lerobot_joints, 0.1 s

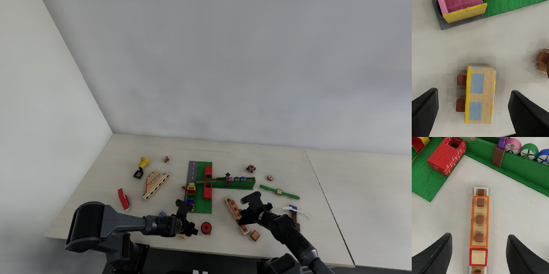R joints 28 51 -25 4 32 -7, 196 -183 167, 50 29 -81, 51 -86 1, 50. L joints -69 86 -29 25 28 -78, 130 91 65, 25 -8 -96, -28 -96 1, 66. Camera -93 -7 906, 69 4 -72, 10 -99 3
{"right_j1.pos": 27.9, "right_j2.pos": 51.2, "right_j3.pos": -25.1, "right_j4.pos": 4.5, "right_j5.pos": 32.3, "right_j6.pos": -7.5, "right_grip.pos": 50, "left_j1.pos": -68.7, "left_j2.pos": 86.4, "left_j3.pos": -29.2, "left_j4.pos": 24.8, "left_j5.pos": 27.6, "left_j6.pos": -78.2, "left_grip.pos": 66}

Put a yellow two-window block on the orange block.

{"right_j1.pos": 27.9, "right_j2.pos": 51.2, "right_j3.pos": -25.1, "right_j4.pos": 4.5, "right_j5.pos": 32.3, "right_j6.pos": -7.5, "right_grip.pos": 51, "left_j1.pos": -69.0, "left_j2.pos": 88.6, "left_j3.pos": -28.1, "left_j4.pos": 27.4, "left_j5.pos": 25.3, "left_j6.pos": -81.1, "left_grip.pos": 66}
